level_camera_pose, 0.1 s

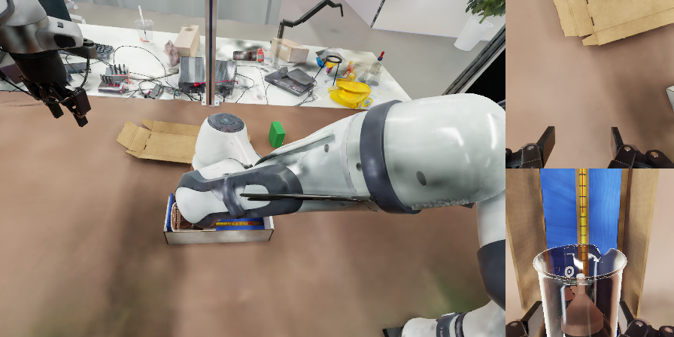R -79 645 356, -19 98 -2, 9 0 -100, 80. L -386 436 478, 0 100 0, 95 0 -32, 64. Camera 717, 10 76 64, 99 -13 0
R480661339481598498509500400080 L403609369500600500595500468064

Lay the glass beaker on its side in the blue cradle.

R480661339481598498509500400088 L403609369500600500595500468065
